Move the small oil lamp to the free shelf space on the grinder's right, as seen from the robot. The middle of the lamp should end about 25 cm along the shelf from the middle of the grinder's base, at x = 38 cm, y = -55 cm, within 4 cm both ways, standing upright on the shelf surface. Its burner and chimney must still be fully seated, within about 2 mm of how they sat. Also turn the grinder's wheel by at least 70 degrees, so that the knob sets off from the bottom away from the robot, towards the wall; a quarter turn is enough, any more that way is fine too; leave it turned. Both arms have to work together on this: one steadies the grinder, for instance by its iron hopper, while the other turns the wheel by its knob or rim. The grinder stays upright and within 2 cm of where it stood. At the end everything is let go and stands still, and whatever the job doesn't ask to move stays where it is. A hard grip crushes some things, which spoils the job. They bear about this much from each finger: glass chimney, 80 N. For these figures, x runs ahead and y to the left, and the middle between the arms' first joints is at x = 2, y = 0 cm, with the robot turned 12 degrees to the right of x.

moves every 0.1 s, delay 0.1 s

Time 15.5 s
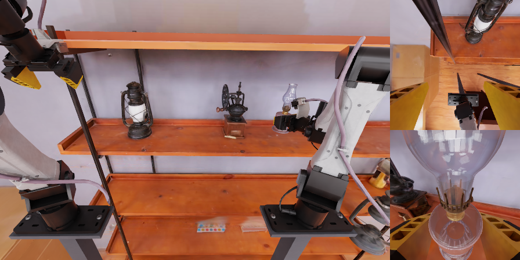C529 R602574425472514595596498529066 L409531369498589545600499506094

R529518538498504502490
R528517535498504502490
R524518529498504503490
R518522522497503503490
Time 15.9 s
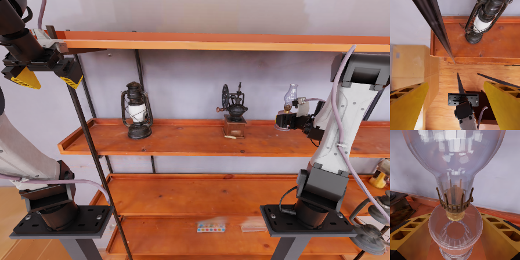C529 R610577434476514596597497525066 L409531369498589545600499506094

R513524516497502503490
R510523513498502503490
R509520511499501503490
R508518510498501503490
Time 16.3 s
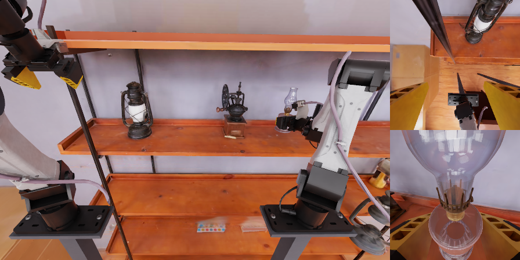C529 R612581436477515596597498523066 L409531369498589545600499506094

R506517509498501503490
R506517508
R505518507
R504519507498500503490
